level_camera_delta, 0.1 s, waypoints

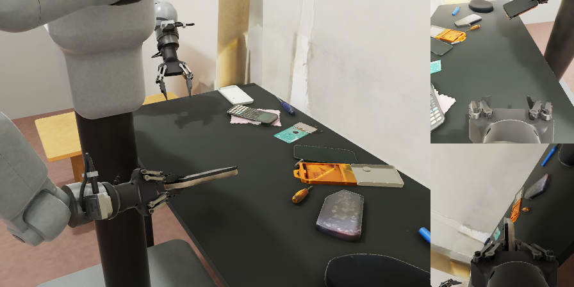R -65 512 746, 74 21 64, 19 85 -50, 17. L -118 535 1262, 22 70 -68, -95 0 -30, 76. Camera 637, 0 49 87, 100 0 0

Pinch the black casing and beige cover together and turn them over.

R494530494526504509484 L500500500500500500501
